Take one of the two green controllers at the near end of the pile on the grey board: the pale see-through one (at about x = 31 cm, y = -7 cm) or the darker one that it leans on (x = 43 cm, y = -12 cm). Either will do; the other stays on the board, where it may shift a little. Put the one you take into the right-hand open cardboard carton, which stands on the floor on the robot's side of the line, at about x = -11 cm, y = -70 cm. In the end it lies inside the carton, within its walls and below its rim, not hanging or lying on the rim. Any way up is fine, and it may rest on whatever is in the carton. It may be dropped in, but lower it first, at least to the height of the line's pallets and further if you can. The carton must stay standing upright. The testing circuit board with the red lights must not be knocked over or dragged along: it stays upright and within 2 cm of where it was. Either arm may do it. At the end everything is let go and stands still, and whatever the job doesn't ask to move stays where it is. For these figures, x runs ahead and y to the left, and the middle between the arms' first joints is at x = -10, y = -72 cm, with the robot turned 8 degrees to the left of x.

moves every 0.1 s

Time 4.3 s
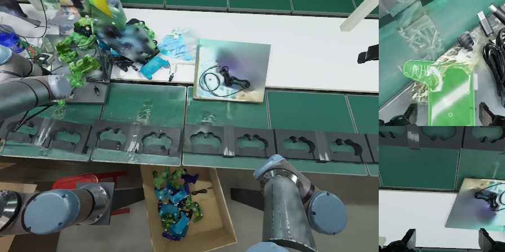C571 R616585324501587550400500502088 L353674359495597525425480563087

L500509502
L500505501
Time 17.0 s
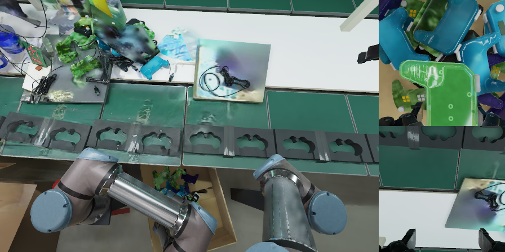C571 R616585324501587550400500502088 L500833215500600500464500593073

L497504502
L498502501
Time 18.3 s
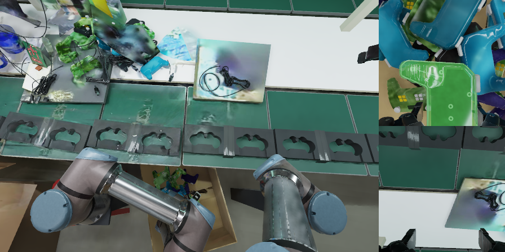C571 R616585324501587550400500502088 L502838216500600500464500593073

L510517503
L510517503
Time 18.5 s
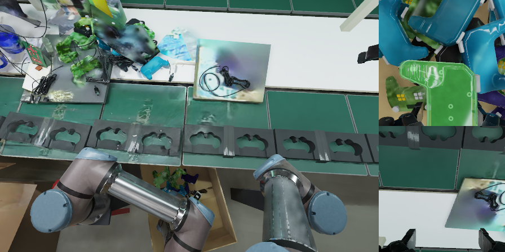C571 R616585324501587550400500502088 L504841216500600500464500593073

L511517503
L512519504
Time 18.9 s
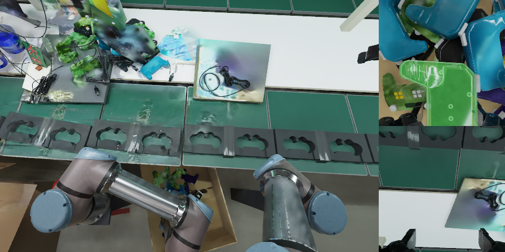C571 R616585324501587550400500502088 L506846217500600500464500593073

L513521504
L511518504
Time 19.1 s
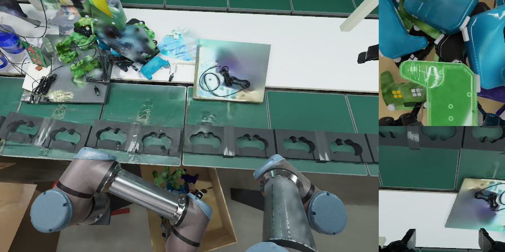C571 R616585324501587550400500502088 L508848217500600500464500593073

L511518504
L511518504
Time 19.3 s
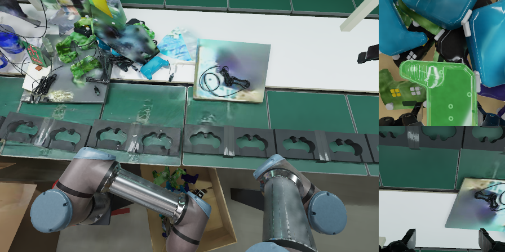C571 R616585324501587550400500502088 L509850218500600500464500593073

L510516503
L509515503
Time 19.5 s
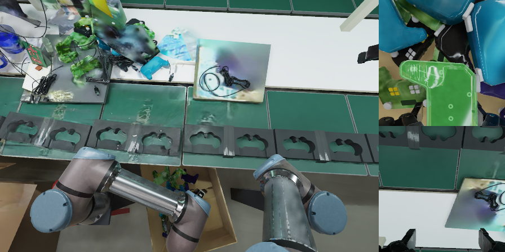C571 R616585324501587550400500502088 L510852218500600500464500593073

L508513503
L506509502500500500514
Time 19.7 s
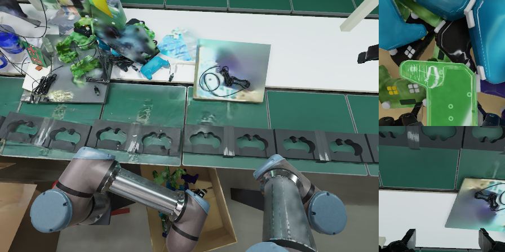C571 R616585324501587550400500502088 L511854218500600500464500593073

L505506502500500500514
L503503501500500500514
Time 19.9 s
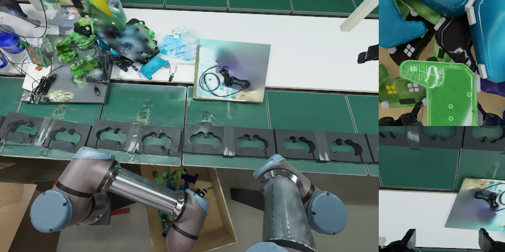C571 R616585324501587550400500502088 L512855218500600500464500593073

L502502501500500500514
L501501501500500500514
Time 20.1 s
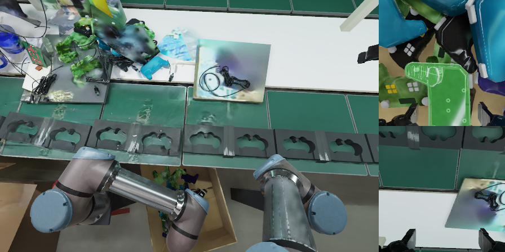C571 R616585324501587550400500502088 L512855218500600500464500593086

hold
hold
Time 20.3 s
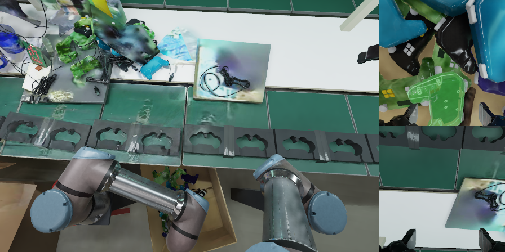C571 R616585324501587550400500502088 L512855218500600500464500593087

hold
hold
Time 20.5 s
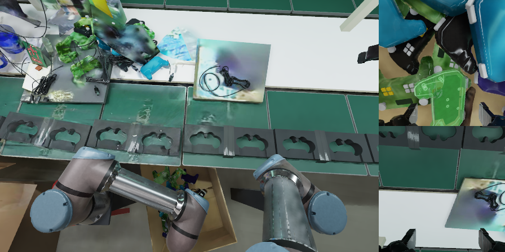C571 R616585324501587550400500502088 L512855219500600500464500593087

hold
hold
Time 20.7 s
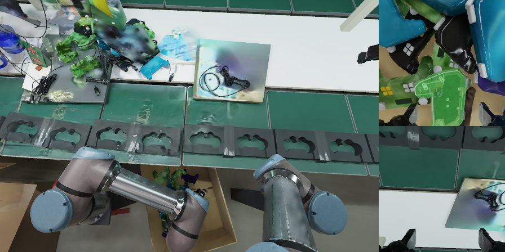C571 R616585324501587550400500502088 L512855219500600500464500593087

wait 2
L500485500
L500470500
L501446500
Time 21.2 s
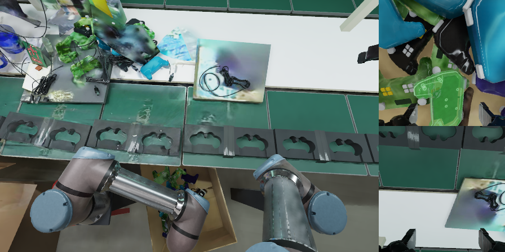C571 R616585324501587550400500502088 L511853219499600500464500593087

L503426499
L502413499
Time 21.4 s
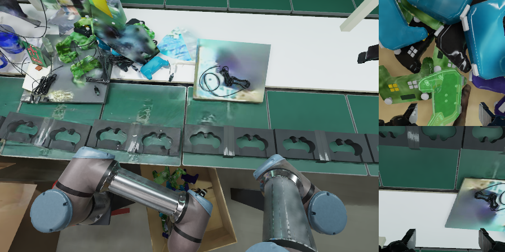C571 R616585324501587550400500502088 L512845219499600500464500593087

L502428499
L501424499
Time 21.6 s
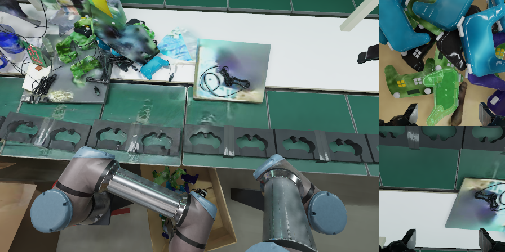C571 R616585324501587550400500502088 L512835219500600500464500593087

L501420499
L501412499
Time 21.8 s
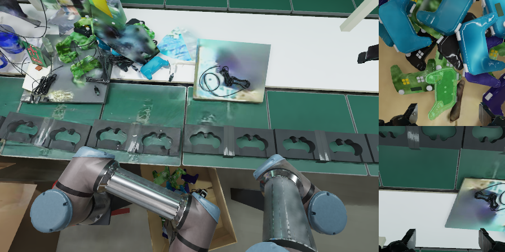C571 R616585324501587550400500502088 L512827219499600500464500593087

L501428499
L501424499
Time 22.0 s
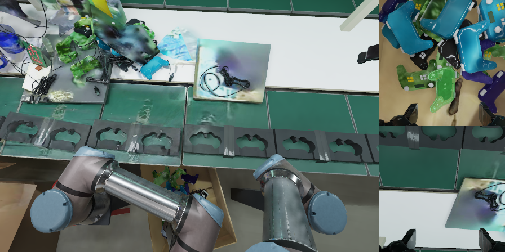C571 R616585324501587550400500502088 L512817219500600500464500593087

L501420499
L501412499
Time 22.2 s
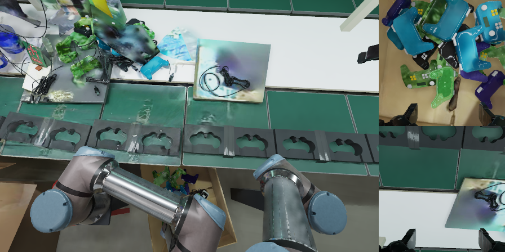C571 R616585324501587550400500502088 L512808219500600500464500593087

L501429499
L500425500
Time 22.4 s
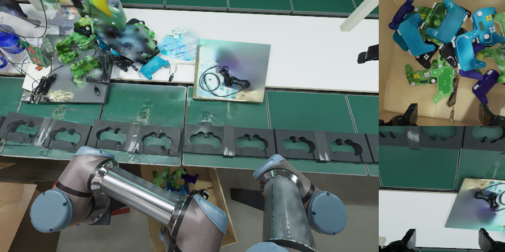C571 R616585324501587550400500502088 L512800219500600500464500593087

L500421500
L500413500
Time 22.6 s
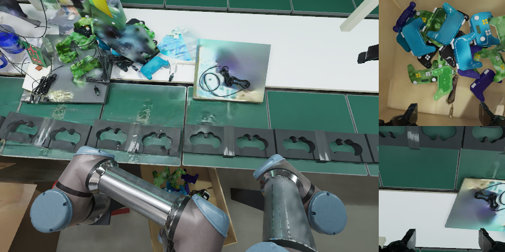C571 R616585324501587550400500502088 L512790219500600500464500593087

L500430500
L499434500
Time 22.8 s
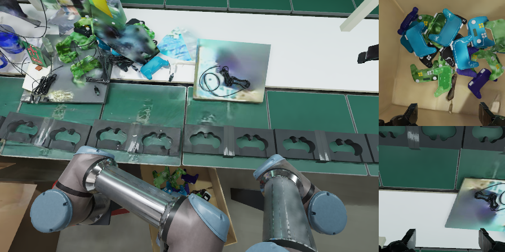C571 R616585324501587550400500502088 L512780219500600500464500593087

L499438500
L499453500
